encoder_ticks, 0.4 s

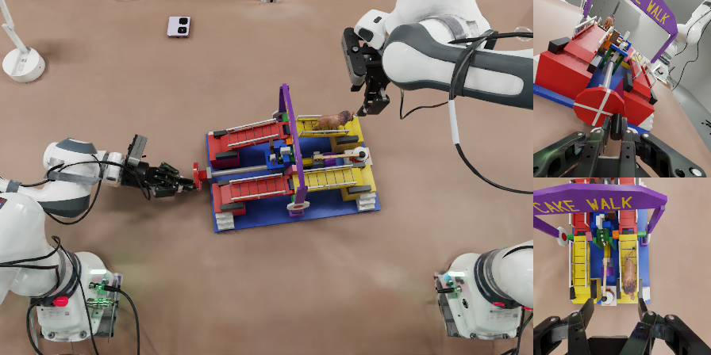R joints 18 -9 16 -131 16 125 -71, 393 -198 265, -7 18 -98, 99 14 -4, 66. L joints 71 63 -65 -163 -50 167 123, 244 244 62, -11 -93 -35, -84 -10 53, 17. Camera -94 15 1027, 35 1 -94, 1 -100 -1
2258,1945,2228,559,2225,3471,1238,66,2859,2766,1304,188,1483,3951,3448,17

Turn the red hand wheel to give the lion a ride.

2258,1945,2228,559,2225,3471,1238,66,2809,2790,1365,271,1499,3926,3474,0
